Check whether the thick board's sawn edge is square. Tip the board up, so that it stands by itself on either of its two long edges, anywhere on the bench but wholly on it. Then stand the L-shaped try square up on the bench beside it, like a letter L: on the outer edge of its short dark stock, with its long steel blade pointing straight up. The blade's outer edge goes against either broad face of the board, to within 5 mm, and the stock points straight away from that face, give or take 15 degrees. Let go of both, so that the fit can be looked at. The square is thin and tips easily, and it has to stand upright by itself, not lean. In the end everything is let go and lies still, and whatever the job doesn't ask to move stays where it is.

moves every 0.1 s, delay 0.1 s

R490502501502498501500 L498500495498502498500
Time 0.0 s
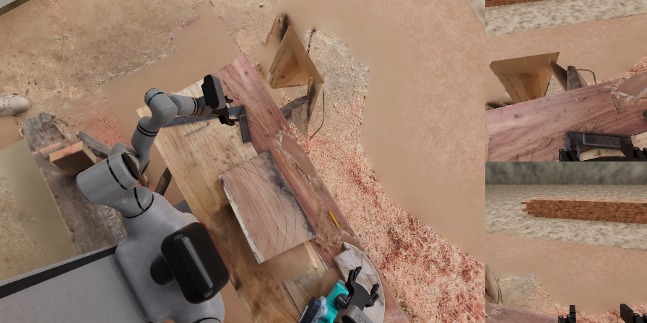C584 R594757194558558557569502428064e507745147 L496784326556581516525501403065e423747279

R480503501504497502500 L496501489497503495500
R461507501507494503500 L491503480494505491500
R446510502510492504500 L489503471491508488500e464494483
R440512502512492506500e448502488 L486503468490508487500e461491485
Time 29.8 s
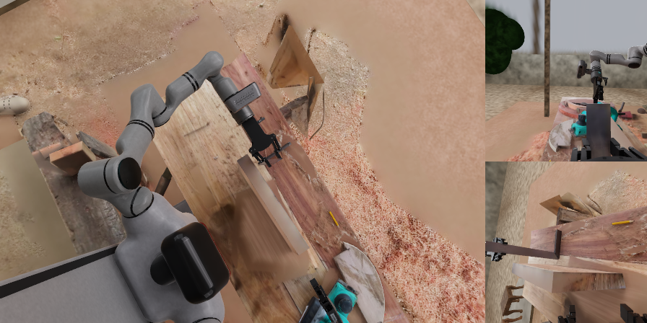C584 R557760189466561572541578453065e533710124 L527748277555512417417498445032e444726312

L505497491497501498490
L504496491497501498490
L504497492497500498490
L504497493
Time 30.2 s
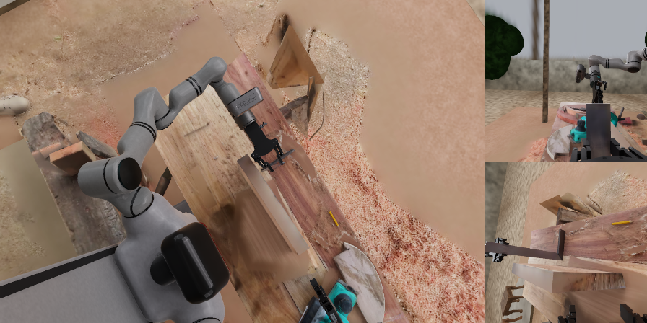C584 R557760189466561572541578453065e533710124 L529748274554508416416497445032e445728310

L503497494498500498490
L502498494
L503498494
L503497495498501498490
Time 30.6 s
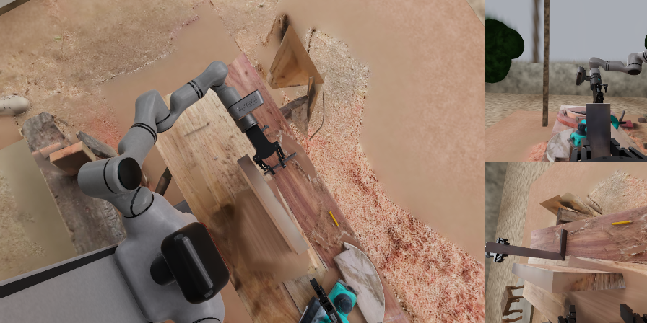C584 R557760189466561572541578453065e533710124 L530748272555506416416498445032e446729309

L502498496
L502497495
L502496494
L502497495498500499490
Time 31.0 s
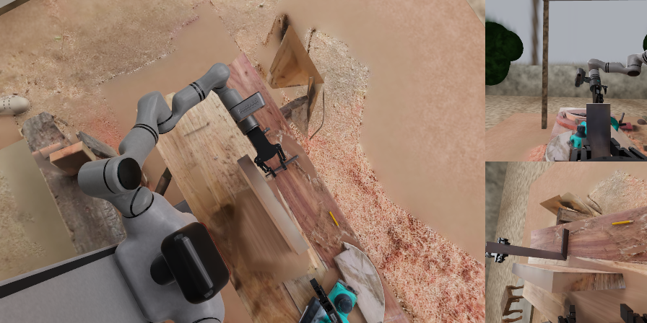C584 R557760189466561572541578453065e533710124 L531748270554504416416498446032e447730308

L501498495
L501498495
L502498495498501498490
L502498496
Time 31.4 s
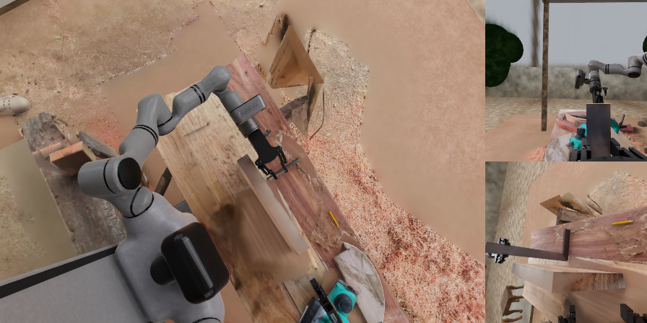C584 R557760189466561572541578453065e533710124 L531748269554503416416498446032e447731307

L502496495
L501496496
L500498498
hold
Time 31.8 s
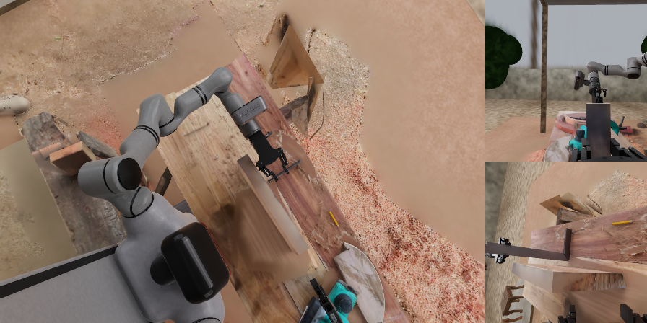C584 R557760189466561572541578453065e533710124 L532748267554501416416498446032e448731307

L500498500
L500498499
L500498499
L500497499
